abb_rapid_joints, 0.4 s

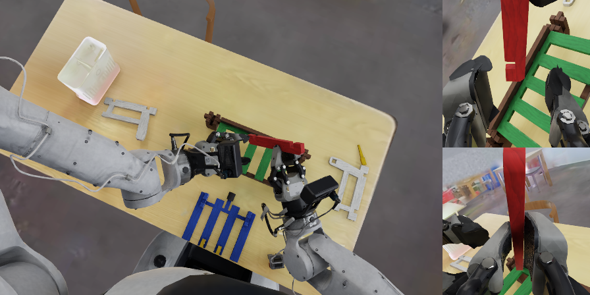R joints -38 -41 -7 -112 -15 17 -47, 401 -14 258, 75 61 23, 65 -66 -37, 10. L joints -19 -42 55 -129 31 40 9, 379 61 224, 65 -67 -37, -76 -49 -44, 44. Camera 204 42 920, 22 9 -97, 39 -92 0
T_ROB_R: MoveAbsJ [-38.0,-41.2,-6.7,-111.8,-14.5,17.2,-47.0], vmax, fine, tool0;
T_ROB_R: g_MoveTo 10.1;
T_ROB_L: MoveAbsJ [-18.8,-41.9,55.3,-128.9,31.3,39.8,8.8], vmax, fine, tool0;
T_ROB_L: g_MoveTo 43.9;

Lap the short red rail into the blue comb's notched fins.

T_ROB_R: MoveAbsJ [-38.9,-41.3,0.6,-118.6,3.5,20.0,-44.4], vmax, fine, tool0;
T_ROB_R: g_MoveTo 0.0;
T_ROB_L: MoveAbsJ [-17.8,-24.6,61.3,-131.6,20.5,15.7,15.1], vmax, fine, tool0;
T_ROB_L: g_MoveTo 115.7;
